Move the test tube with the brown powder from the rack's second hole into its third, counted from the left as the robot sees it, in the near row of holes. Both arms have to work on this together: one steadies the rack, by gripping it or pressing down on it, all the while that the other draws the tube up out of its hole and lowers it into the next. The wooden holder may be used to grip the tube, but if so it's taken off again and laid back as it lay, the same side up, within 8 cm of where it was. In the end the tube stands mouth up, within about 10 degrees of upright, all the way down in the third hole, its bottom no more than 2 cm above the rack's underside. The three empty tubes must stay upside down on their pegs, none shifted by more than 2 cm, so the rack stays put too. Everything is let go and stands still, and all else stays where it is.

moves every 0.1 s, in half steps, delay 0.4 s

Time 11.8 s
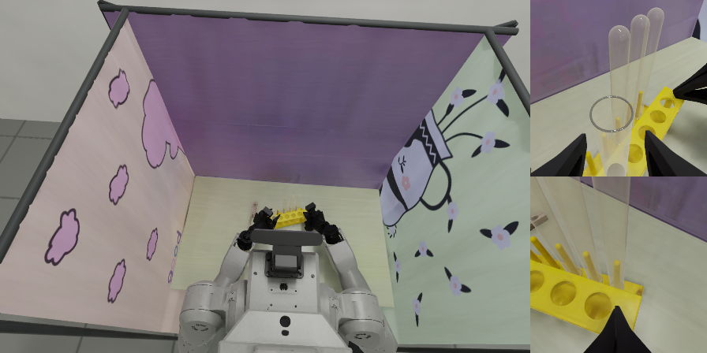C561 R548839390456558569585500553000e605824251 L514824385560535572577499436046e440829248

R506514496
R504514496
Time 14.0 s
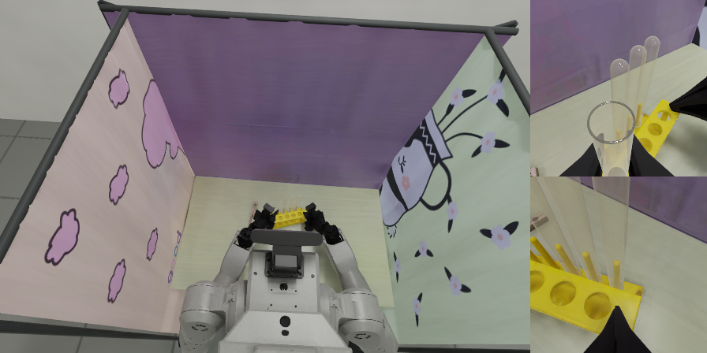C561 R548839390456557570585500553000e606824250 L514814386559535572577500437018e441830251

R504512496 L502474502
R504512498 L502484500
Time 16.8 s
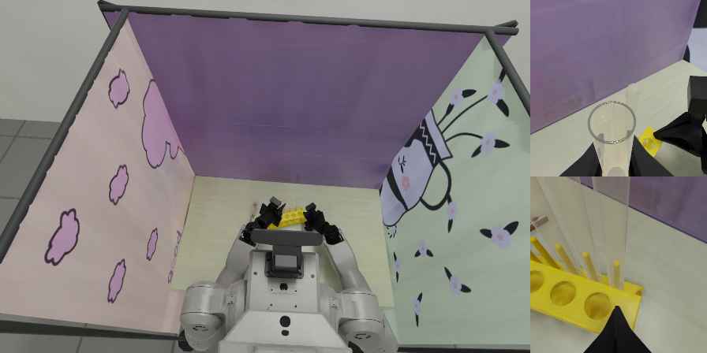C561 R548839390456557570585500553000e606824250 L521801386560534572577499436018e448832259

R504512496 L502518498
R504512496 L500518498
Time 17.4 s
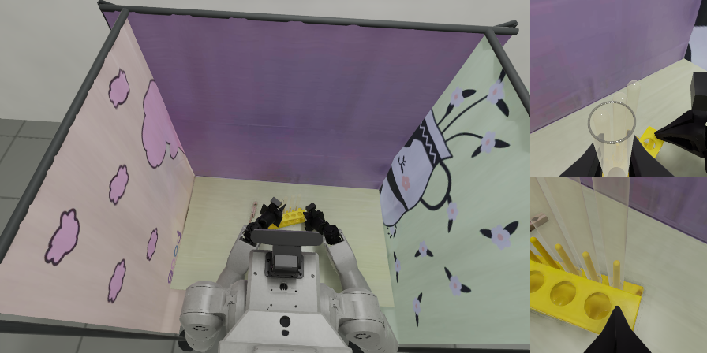C561 R548839390456557570585500553000e606824250 L522803387560534573577499436018e448832258

R504512496 L500516498
R504512496 L500518498
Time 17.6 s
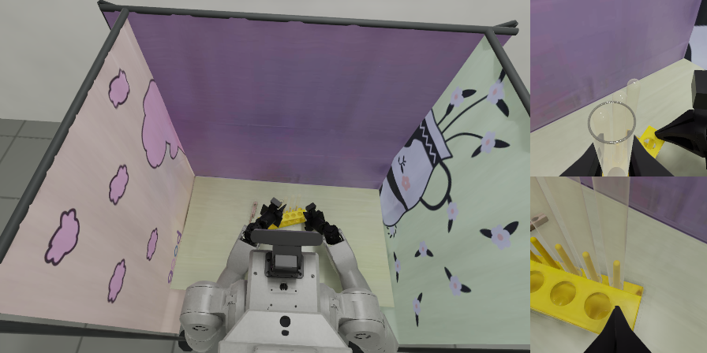C561 R548839390456557570585500553000e606824250 L522805387560534573577499436018e448832258

R504512496 L500520500
R504512498 L502522500
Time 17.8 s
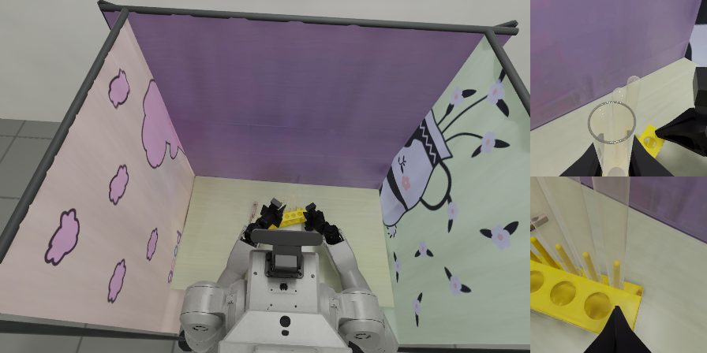C561 R548839390456557570585500553000e606824250 L522806387560533573577499436018e448832257

R504512496 L502524500
R504512496 L502522498498500504490
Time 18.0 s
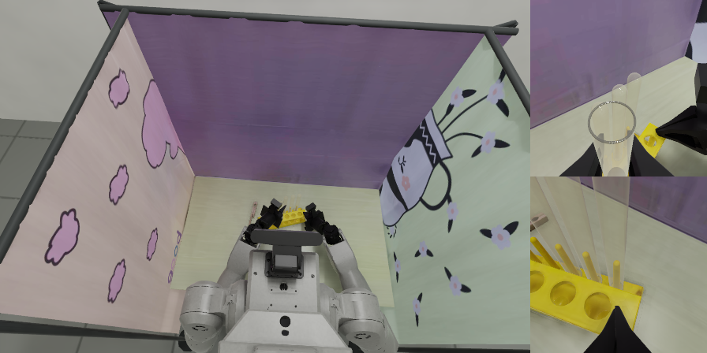C561 R548839390456557570585500553000e606824250 L522807387560534573577499437018e448832257

R504512498 L502522498
R504512498 L502522498
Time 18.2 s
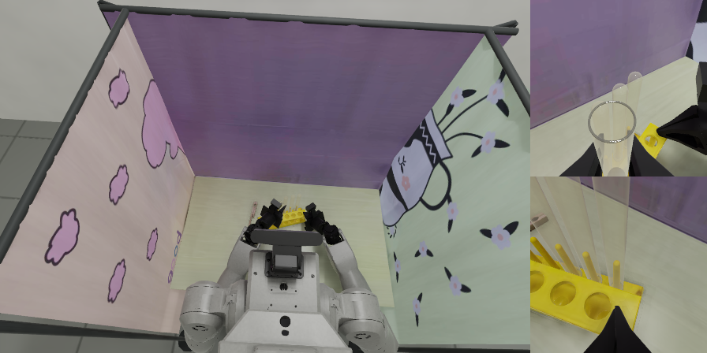C561 R548839390456557570585500553000e606824250 L522808388560533573577499437018e448832256

R504512496 L502522500
R504512496 L502524498
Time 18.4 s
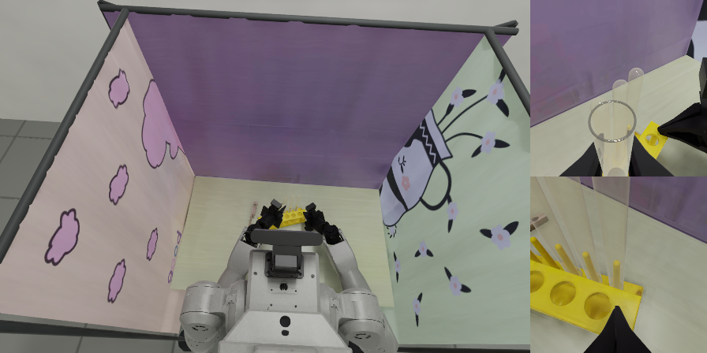C561 R548839390456557570585500553000e606824250 L522810388560534573577499437018e448832256

R504512496 L502524498498500502490
R504512498 L502524498
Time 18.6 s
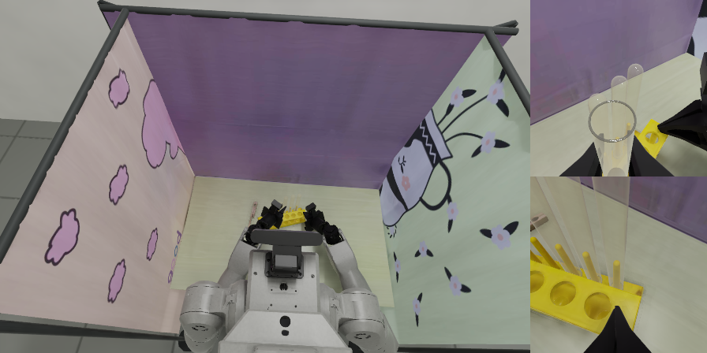C561 R548839390456557570585500553000e606824250 L522811388560534573577500437018e448831256

R504512496 L502518498
R504512496 L502518496
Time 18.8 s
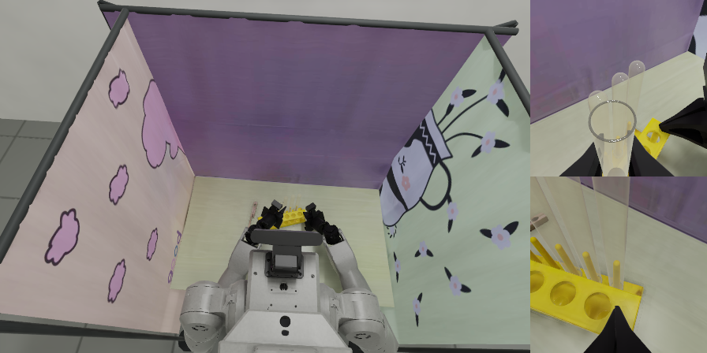C561 R548839390456557570585500553000e606824250 L523812388559534573577500437018e448831256

R504512498 L502520496
R504512496 L500522496
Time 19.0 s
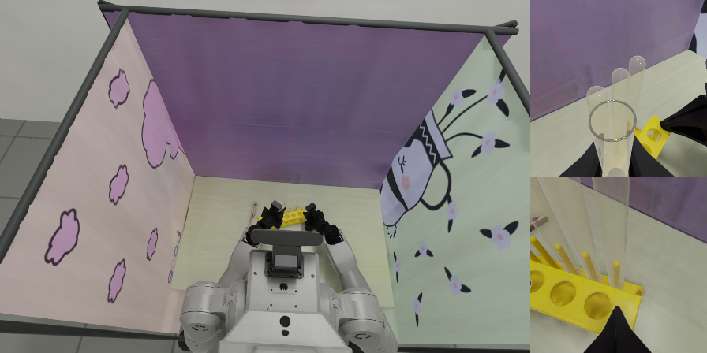C561 R548839390456557570585500553000e606824250 L523814388559535573578500437018e448831255

R504512496 L500524496
R504512496 L500524496
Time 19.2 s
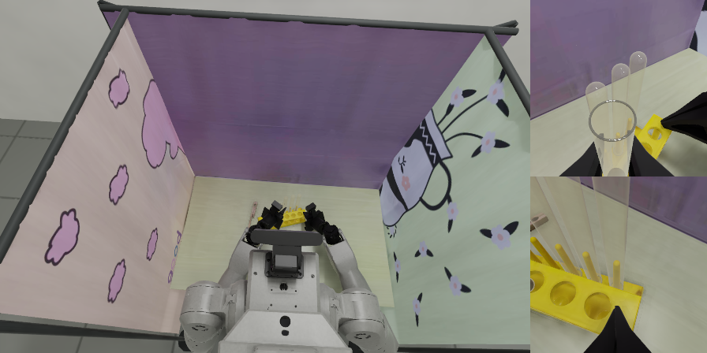C561 R548839390456557570585500553000e606824250 L523815388559535572578500437018e448831255

R504512498 L500524498
R504512496 L500524498e506498490
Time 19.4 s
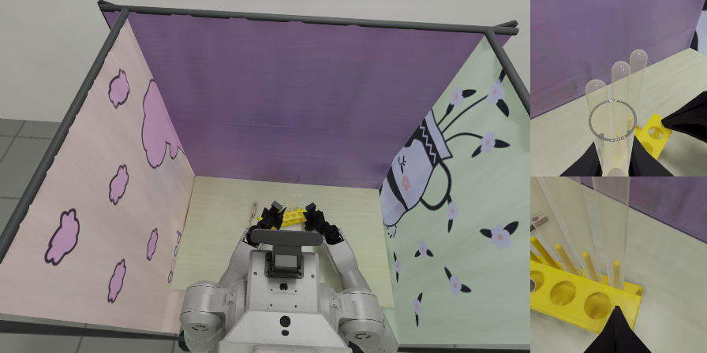C561 R548839390456557570585500553000e606824250 L523816388559535573578500437018e448831255

R504512496 L500524496e506498490
R504512496 L502524496
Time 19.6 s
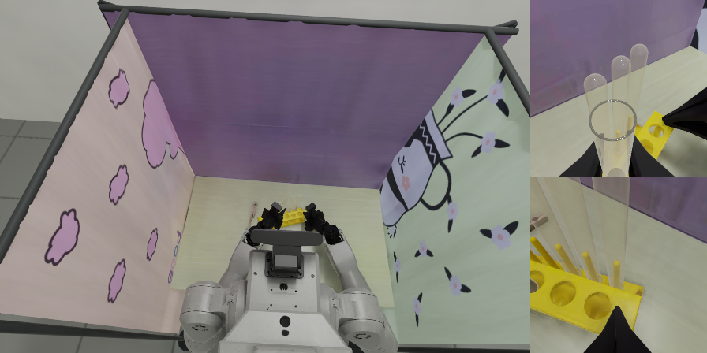C561 R548839390456557570585500553000e606824250 L523818388559535573578500437018e447831254

R504512498 L500522498
R504512496 L500520498
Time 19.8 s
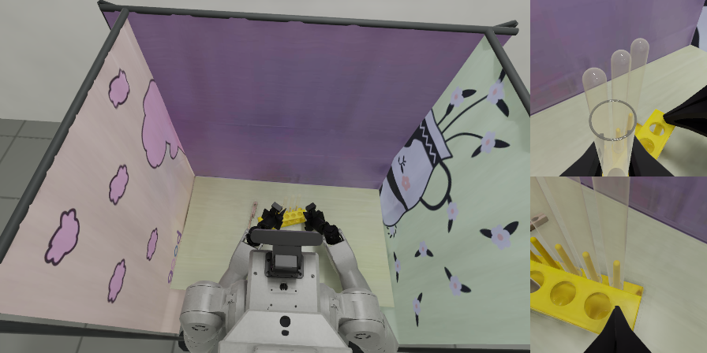C561 R548839390456557570585500553000e606824250 L523819388559535573577500437018e447831254

R504512496 L500520498
R504512496 L498516498
